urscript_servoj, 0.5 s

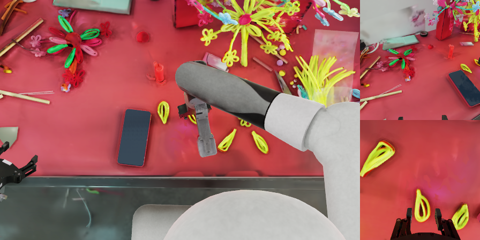R joints 79 -1 -110 -56 -21 -41 58, 425 43 43, 0 0 -100, -26 96 1, 41. L joints 52 25 -58 -117 -24 25 -58, 257 449 200, 75 -28 -60, -36 -93 -2, 69. Camera 115 63 1138, 26 2 -97, 6 -100 0
servoj([1.3712, -0.0140, -1.9267, -0.9722, -0.3684, -0.7134, 1.0044]) # right
rq_move(105) # right
servoj([0.9104, 0.4442, -1.0060, -2.0498, -0.4145, 0.4398, -1.0150]) # left
rq_move(0) # left

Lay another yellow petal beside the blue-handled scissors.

servoj([1.3134, -0.0468, -1.9488, -0.8887, -0.4350, -0.7250, 0.9373]) # right
rq_move(104) # right
